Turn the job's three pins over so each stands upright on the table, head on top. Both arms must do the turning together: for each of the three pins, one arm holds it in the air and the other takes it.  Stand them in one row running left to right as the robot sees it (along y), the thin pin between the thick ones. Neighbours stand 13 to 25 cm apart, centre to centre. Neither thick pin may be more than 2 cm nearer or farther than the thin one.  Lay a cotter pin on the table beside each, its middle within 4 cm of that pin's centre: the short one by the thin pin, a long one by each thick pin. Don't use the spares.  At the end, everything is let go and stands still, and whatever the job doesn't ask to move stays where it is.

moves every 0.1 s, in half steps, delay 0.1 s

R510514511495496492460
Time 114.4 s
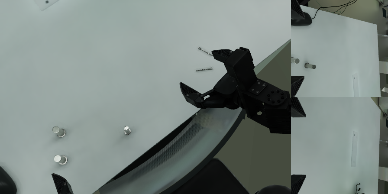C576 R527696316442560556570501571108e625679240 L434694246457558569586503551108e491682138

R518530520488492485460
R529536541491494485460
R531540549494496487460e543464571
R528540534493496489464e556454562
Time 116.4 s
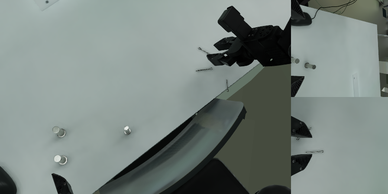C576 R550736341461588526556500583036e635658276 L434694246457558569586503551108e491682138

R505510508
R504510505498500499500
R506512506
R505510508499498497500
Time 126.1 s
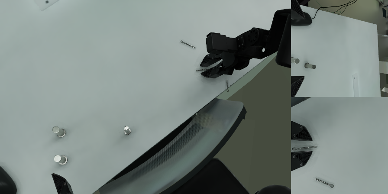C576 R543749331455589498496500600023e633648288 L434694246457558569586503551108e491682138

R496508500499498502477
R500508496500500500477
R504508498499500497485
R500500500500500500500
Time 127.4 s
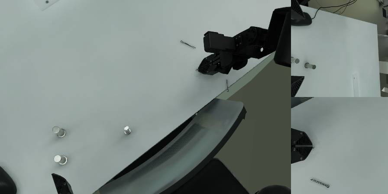C576 R540743330456590499498500600003e631648289 L434694246457558569586503551108e491682138

R433462480501510503498
R428470479501508503498
R425480480501508503498
R421484473501508503498
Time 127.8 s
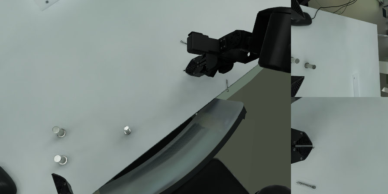C576 R529739327456590502504499600003e627653289 L434694246457558569586503551108e491682138

R448488482
R446492481500504504498
R440498482500508500498
R423498472499508502498
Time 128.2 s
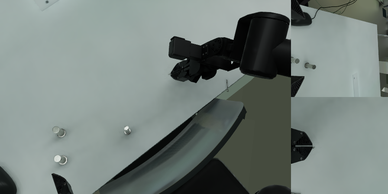C576 R517738322456590505510499599003e617662289 L434694246457558569586503551108e491682138

R448494485
R452498482499504502498
R442504483500510500498
R433502475499508502498
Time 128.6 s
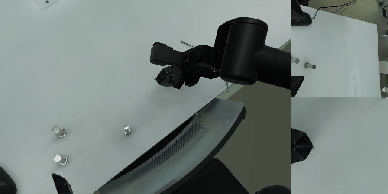C576 R508739319456589508515499599003e607669287 L434694246457558569586503551108e491682138

R435504476499510502498
R434506478500512500498
R449504480499508502498e453514492
R451504484501508503498e456510492
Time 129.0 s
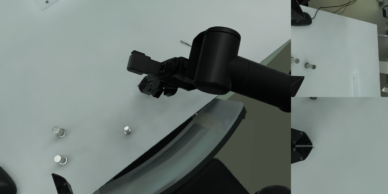C576 R495740314456589510522500598003e593676282 L434694246457558569586503551108e491682138

R448508489502512501498
R437510473497514501498
R443512479499514502498
R448512482499514502498e448510478
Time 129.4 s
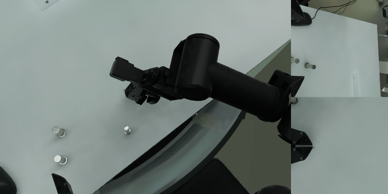C576 R484743311457589515532499595003e581680277 L434694246457558569586503551108e491682138

R454514483500514500498e455504482
R458512488500514500498
R458512484499514502498
R466514486499512502498
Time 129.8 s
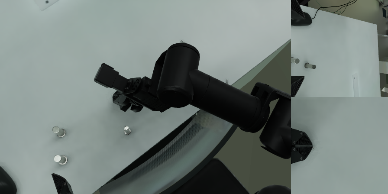C576 R475746309459589520542498591003e573681273 L434694246457558569586503551108e491682138

R473518486497510501498e481496500
R485516493e496490518
R494514506
R500508504503500499514
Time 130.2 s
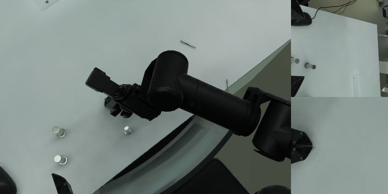C576 R471749307459589521546500589003e570681272 L434694246457558569586503551108e491682138

R506508499501498498514
R508494498499498497511e507490523
R504478498499500497505e505486526
R501454510
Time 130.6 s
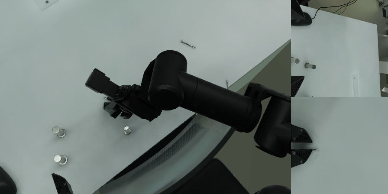C576 R472748306460589520546500589014e570680274 L434694246457558569586503551108e491682138

R497440505
R492458505
R492484502e502494513
Re506494513
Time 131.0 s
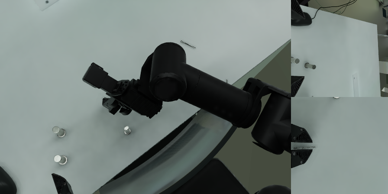C576 R471740306460589520546500589015e569679276 L434694246457558569586503551108e491682138

R503498507
R500498504
R499498502
R498498499
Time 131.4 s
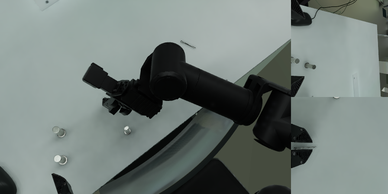C576 R472740307461589521546499589015e569679277 L434694246457558569586503551108e491682138

hold
hold
hold
R517488506498510499520
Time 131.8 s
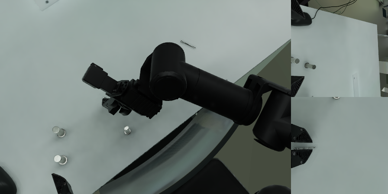C576 R472740306460589521546499589015e569679276 L434694246457558569586503551108e491682138

R534476509495522497520
R551480508492524498515
R561488507492522498506e534514486
R562494510494520499500e546508502
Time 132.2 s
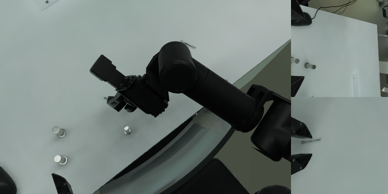C576 R479736308465591524557501582034e570681271 L434694246457558569586503551108e491682138

R569500517498518496500
R573500514496518495500
R574500513495518497500
R573502514495518497500e563500508
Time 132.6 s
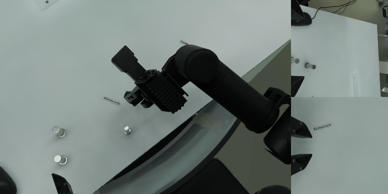C576 R493734312470592526568501573035e579683270 L434694246457558569586503551108e491682138

R576504514495520497500e574494517
R578504518499518494500
R574504510496518495500
R574504513495518497500e567488506
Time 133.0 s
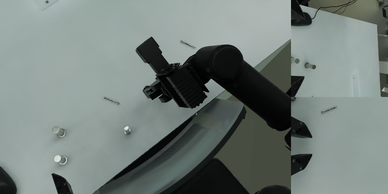C576 R509734315476593527578502562035e592683271 L434694246457558569586503551108e491682138

R573504514495518497500e574482513
R578506515497518493500
R575506511496518495500
R575506511497518498500e567480499
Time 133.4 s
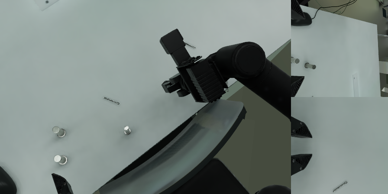C576 R521734317481595526585502553035e603681272 L434694246457558569586503551108e491682138

R577506512498520496500e572472504
R580508511496518495500
R576508509496518495500
R575508511496518495500
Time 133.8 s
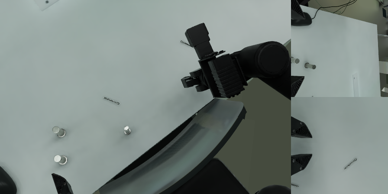C576 R538735320487596526592502539035e616675271 L434694246457558569586503551108e491682138

R575508508495518497500e562464503
R569508510495518497500e563456508
R550506507498510496500
R536508499499506497500
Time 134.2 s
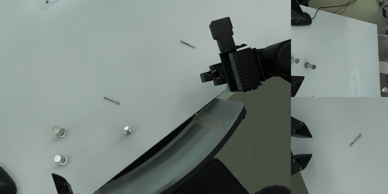C576 R550736322492597525596501528035e626670270 L434694246457558569586503551108e491682138

R534510498498506499500
R534510498498506499500e535470505
R531508500498506499500e533466511
R527508498499504497500
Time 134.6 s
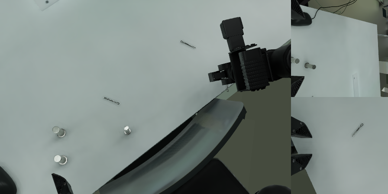C576 R555737323493597525597501524035e630667270 L434694246457558569586503551108e491682138

R519508495
R515504498498502499500
R514504499e516478512
R516504500498504499500e518474513
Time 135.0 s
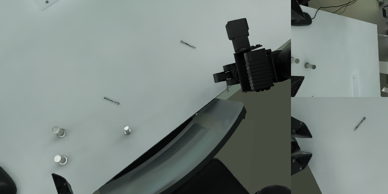C576 R559738322494597524598501522035e633664270 L434694246457558569586503551108e491682138

R517506499
R511506497
R506502499
R503502499
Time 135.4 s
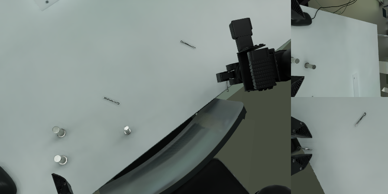C576 R561738322494597523598500521035e635661271 L434694246457558569586503551108e491682138

hold
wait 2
R503514499500502500485
R504524498500504500485
R503532495500506500488
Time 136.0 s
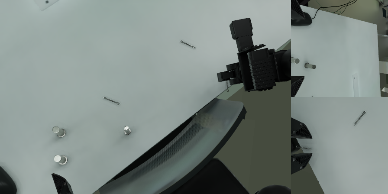C576 R561740323495597524598500520029e635662271 L434694246457558569586503551108e491682138

R500532496500504500495
R501530494498504499500e497502501
R499526497e496502502
R501522503
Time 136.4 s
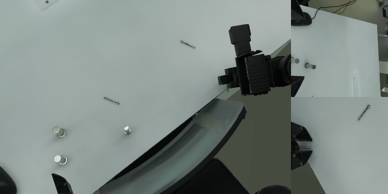C576 R562746322496597524599499517021e634664270 L434694246457558569586503551108e491682138

R497520501
R498514499
R497510498
R498506499499502502480
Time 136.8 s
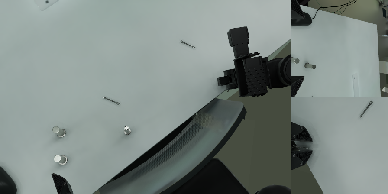C576 R562749322497597524599499517021e634664270 L434694246457558569586503551108e491682138

R498504499499502502480
R500502500500500500487
hold
R498488499
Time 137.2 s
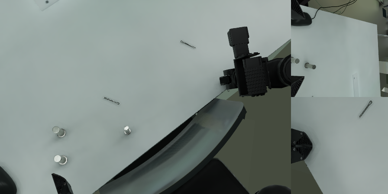C576 R562750322496597524599500517002e633664270 L434694246457558569586503551108e491682138

R496474500
R490452508
R487440513e504478528
R489460514e503482523
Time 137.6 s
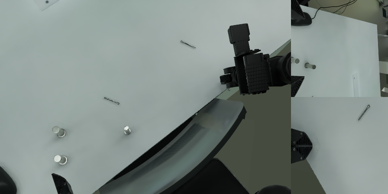C576 R560742322496597523599500516002e634663271 L434694246457558569586503551108e491682138

R495486511
hold
hold
hold
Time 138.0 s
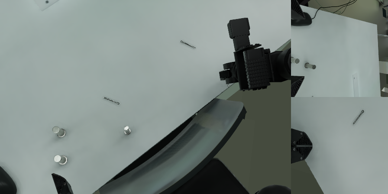C576 R560740323496597524599500517002e634661273 L434694246457558569586503551108e490682138

hold
R476494504500492500499 L502516515500502500460
R454490507500482500499 L506532529498502499460
R433492513502482501499 L510544534497504498460
R428498514502486501499 L508540537499504497460e465492495
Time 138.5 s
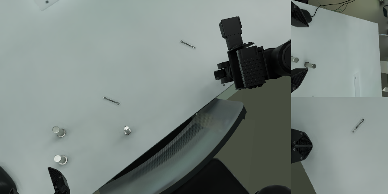C576 R554739324495597523597499524002e630662277 L434698250458558569586503550078e489682138

R422500513499486502499e444514541 L508540533499504497475e465492495
R422500513499484502499e442508542 L507540530498504499485
R422500516502484501499 L506536532498502499495
R427502512502486501499 L507532530
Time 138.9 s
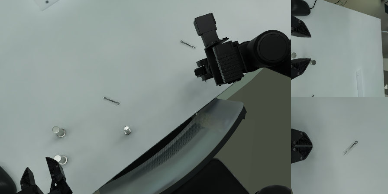C576 R538740327492597523593499536002e617666284 L436707257460559570588502548046e484682139

R427502512502484501499 L505530531498502499500
R424504512499482502499 L506534532
R441502508499488502499e454494528 L503524523500504500500
R444502510502486501499e456492527 L505526522
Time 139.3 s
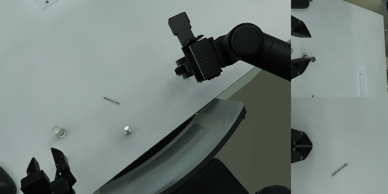C576 R526741329490597521590500544002e606668289 L436712262461560570588502547046e482683142

R439508512502480501499 L500530526498502499500
R431508509499478502499 L506534529498504496500
R435506510500480500499 L504528528
R442506511500480500499 L501526524498504499500
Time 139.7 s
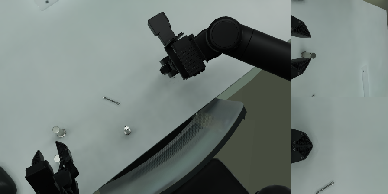C576 R515743331487597520583499556002e596667293 L437718267463561570589502545046e480684145

R444508508499478502499 L504526524
R453510508500478500499 L499522521498504499500
R456510506500480500499 L503522518
R462512505500484500499 L498518518498504499500
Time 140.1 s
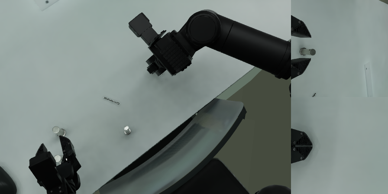C576 R505746332484597518573500568002e585664297 L438723272466562570590501543046e478685148

R467514503500486500499 L501518517
R478516501500492500499 L498516515498502499500
R487514499 L502516513499504497500
R494508499500500500515 L500514512
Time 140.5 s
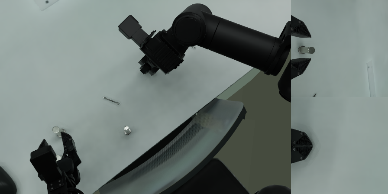C576 R500749333483597517568499573002e579663298 L438727275468563571591500541046e476685151

R495500497499500502515 L496514510498504499500
R498486496499498502512 L498512511
R498474496500500500505 L496510510
R499480502 L500506504
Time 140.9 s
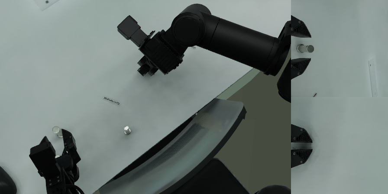C576 R500748333483597516568500574015e579662298 L437729277470564571592500539046e475685153

R497482501 L500504504
R498480499 L500502504
R497480501 L501502503
R497482501 L501502503
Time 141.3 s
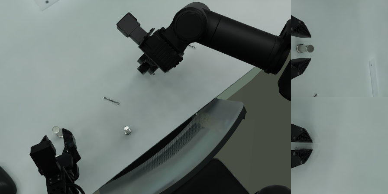C576 R499744333483597517568499573016e579662299 L437730277470564571592500539046e475685153

R499484502 L501502503
R499486502 L501502503
R499486502 L500502504
R497486501 L499502502
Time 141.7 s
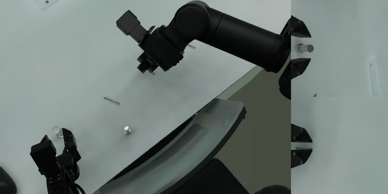C576 R499741333483597516568499573016e580662299 L437731278470564571592500539046e475685154

R499490502 L499502502
R499494502
hold
hold
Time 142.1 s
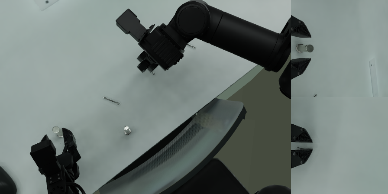C576 R499740333483597517568499573016e580661299 L437731278471564571592500539046e474685154

hold
R499488497495506509530 L495512511500500500495
R498480496490512517530 L491524523500500500495
R500480496489516519522 L492526525
R499480490489518519508 L494522522
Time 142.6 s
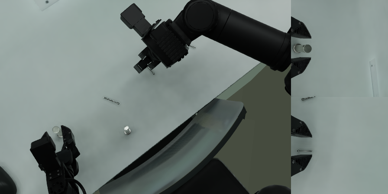C576 R499737333476596513572508569041e584662299 L436734281470564571592500539042e474685156

R500482488489518519500 L495516516500500500460
R501484487487516518500 L497512512500500500460
R499482486487516518500 L499504506500500500470
R498482487489516519500 L499502502500500500481
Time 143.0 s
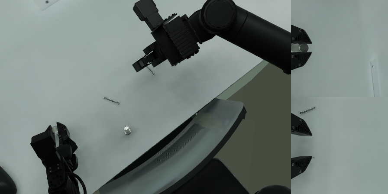C576 R498732330464593509577524559045e592664297 L435737284470564571592500539019e473686159

R499484486489516519500 L500502500500500500481
R500484484487516518500 L501502498498500499481
R498484485486518519500 L509480505500498496490
R498484485487518518500 L515460509502498492490
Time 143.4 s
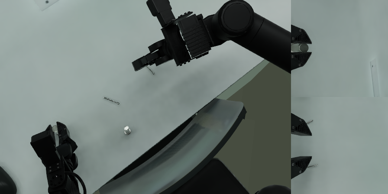C576 R496727328451587505579542545045e600667292 L436736284471565570592499539019e474686161

R499486483488514516500 L527444528508494484490
R498486485490514517500 L535444538510490476490
R499492490493512512500 L533456534510492480490
R499492486490512513500 L531466533509490477490e514506530
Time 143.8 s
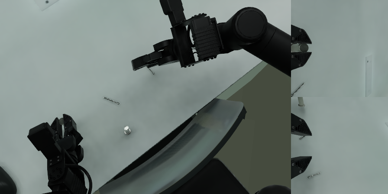C576 R496724325442582505578553534045e605669288 L443727289477565572589485543019e479688166

R495484485488514516500 L541468539512488470490e517506534
R497492489492508509500 L524476529509494482490
R496490488493510512500 L522482525507492481490
R492482486489514519500e515522460 L533482530508488472490
